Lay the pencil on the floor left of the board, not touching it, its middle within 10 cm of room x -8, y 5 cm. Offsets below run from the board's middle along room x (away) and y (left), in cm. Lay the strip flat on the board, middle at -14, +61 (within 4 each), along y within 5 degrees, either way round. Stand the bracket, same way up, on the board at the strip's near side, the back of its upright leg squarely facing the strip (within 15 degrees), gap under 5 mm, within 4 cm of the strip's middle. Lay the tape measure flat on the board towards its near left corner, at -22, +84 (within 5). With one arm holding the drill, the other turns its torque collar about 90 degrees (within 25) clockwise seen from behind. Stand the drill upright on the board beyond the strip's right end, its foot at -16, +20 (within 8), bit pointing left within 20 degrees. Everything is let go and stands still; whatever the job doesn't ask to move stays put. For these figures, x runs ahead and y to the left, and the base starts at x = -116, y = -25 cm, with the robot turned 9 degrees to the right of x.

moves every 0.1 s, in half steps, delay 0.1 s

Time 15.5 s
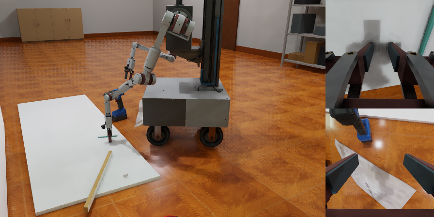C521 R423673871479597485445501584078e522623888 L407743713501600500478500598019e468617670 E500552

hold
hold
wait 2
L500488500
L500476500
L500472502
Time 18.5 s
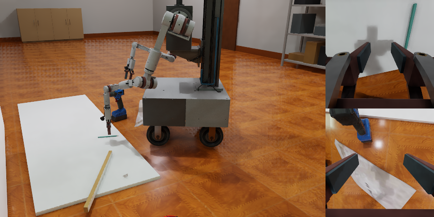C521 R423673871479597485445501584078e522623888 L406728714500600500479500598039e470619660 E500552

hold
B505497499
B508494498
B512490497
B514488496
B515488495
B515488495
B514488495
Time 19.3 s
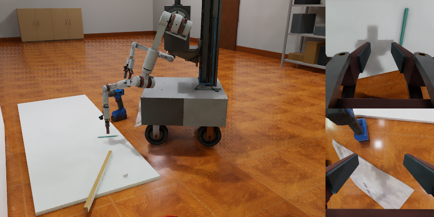C521 R421673875479597485446501584078e521623891 L403728718500600500479500598039e466619663 E500552

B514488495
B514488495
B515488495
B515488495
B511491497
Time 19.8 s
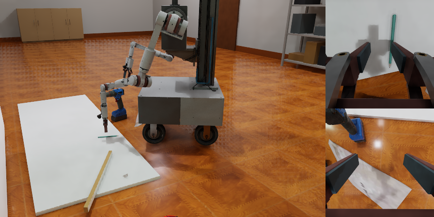C521 R418673881479597486447501585078e518623896 L398728724500600500481500598039e461619669 E500552

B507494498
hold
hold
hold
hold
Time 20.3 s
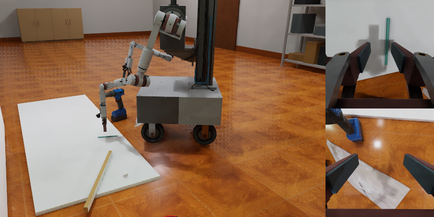C521 R417673883479597486447501585078e517623898 L396728727500600500481500598039e458619671 E500552

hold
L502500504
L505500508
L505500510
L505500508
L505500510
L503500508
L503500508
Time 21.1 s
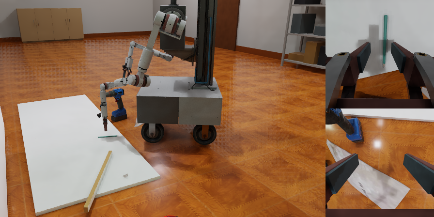C521 R417673883479597486447501585078e517623898 L397728729501600501481500598039e459619672 E500552

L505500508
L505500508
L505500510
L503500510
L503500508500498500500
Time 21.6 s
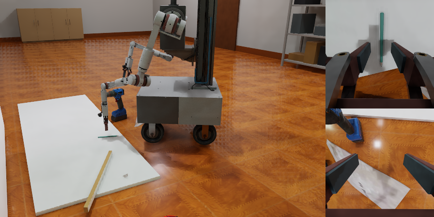C521 R417673883479597486447501585078e517623898 L398728731501600501481499598039e459619674 E500552

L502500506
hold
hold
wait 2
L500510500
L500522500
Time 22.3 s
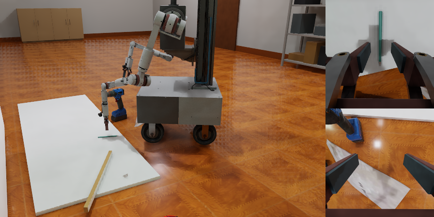C521 R417673883479597486447501585078e517623898 L399728732501600501480499598039e459619674 E500552

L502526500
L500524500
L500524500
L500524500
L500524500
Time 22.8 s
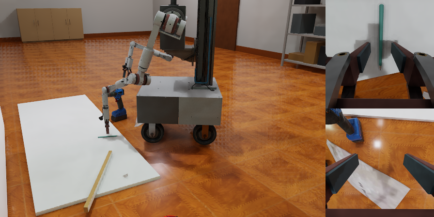C521 R417673883479597486447501585078e517623898 L400735732501600500480500598039e459619678 E500552

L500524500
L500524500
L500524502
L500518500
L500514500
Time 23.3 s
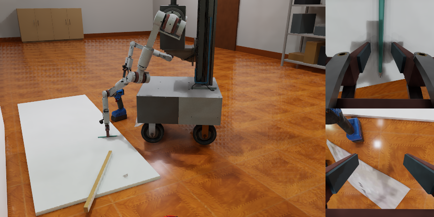C521 R417673883479597486447501585078e517623898 L400742732501600500480500598039e457617683 E500552

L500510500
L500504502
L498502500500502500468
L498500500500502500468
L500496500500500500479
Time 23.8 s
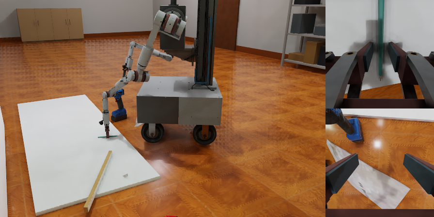C521 R417673883479597486447501585078e517623898 L399744732501600500480500598028e456616685 E500552

hold
hold
hold
hold
L500488502
